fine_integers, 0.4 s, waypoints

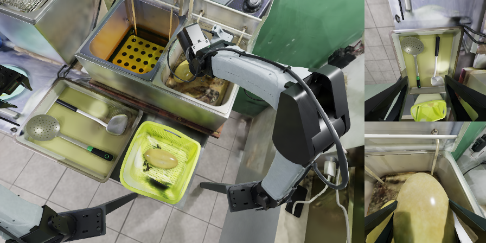R 465 -227 284, 54 -54 -64, -64 -76 9, 84. L 413 441 245, 0 3 -100, 84 -55 -1, 68. Camera 88 -12 801, 30 -11 -95, -14 -99 7
46499,-22663,28405,24208,-8241,10698,8443,41346,44071,24498,-27431,-14840,-274,6779

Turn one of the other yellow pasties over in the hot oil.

44542,-24536,27968,23474,-4176,6578,7938,41346,44070,24498,-27427,-14842,-290,6870
